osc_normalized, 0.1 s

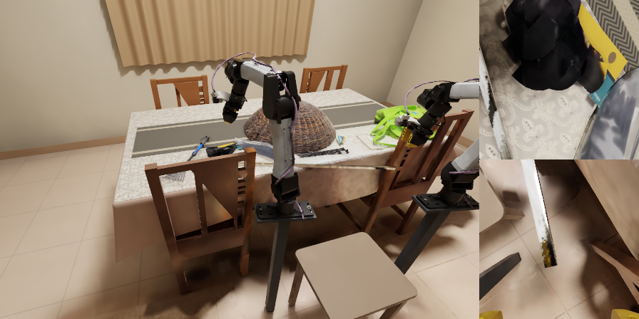R 239 -269 141, 10 34 -94, 95 -32 -1, 47. L 381 483 223, 27 25 -93, 93 -32 19, 68. Camera -579 515 662, 82 -6 -57, -8 -100 0

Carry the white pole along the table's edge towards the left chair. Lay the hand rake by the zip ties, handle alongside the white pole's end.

[-0.003, 0.006, -0.026, 0.003, 0.002, 0.034, 0.07, 0.032, 0.048, -0.039, -0.011, -0.012, 0.116, -0.39]
